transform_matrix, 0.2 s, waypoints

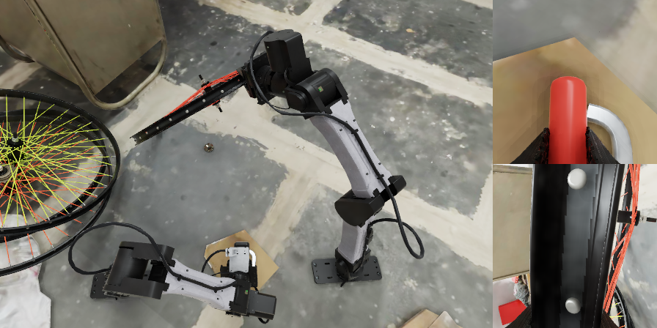R 396 -52 430, 71 51 -48, -39 -28 -88, 25. L 51 -18 19, 74 -12 -66, -9 -99 8, 23. Camera -158 -33 959, 50 -2 -87, -6 -100 -2
right matrix: 0.585 -0.390 0.711 0.396 -0.811 -0.278 0.515 -0.052 -0.003 -0.878 -0.479 0.430; gripper: 0.025
left matrix: 0.666 -0.088 0.741 0.051 -0.001 -0.993 -0.117 -0.018 0.746 0.077 -0.661 0.019; gripper: 0.023

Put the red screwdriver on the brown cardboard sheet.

right matrix: 0.585 -0.390 0.711 0.396 -0.811 -0.279 0.515 -0.052 -0.003 -0.878 -0.479 0.430; gripper: 0.021
left matrix: 0.616 -0.089 0.782 0.062 -0.064 -0.996 -0.064 0.003 0.785 -0.010 -0.620 0.018; gripper: 0.000
